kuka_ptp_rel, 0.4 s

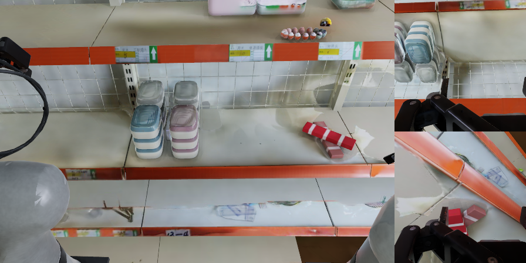R joints 39 -67 -99 -154 -63 135 -47, 351 -512 101, 32 36 -88, -70 71 4, 88. L joints 5 -89 11 -167 6 106 9, 245 386 409, 49 -2 -87, 0 100 -2, 87. Camera -242 -8 706, 74 4 -67, 4 -100 -2

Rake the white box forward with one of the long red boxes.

R: PTP_REL {A1 12.75, A2 -1.97, A3 -6.35, A4 7.18, A5 -3.33, A6 1.96, A7 -1.81}
R: GRIP(78.6)
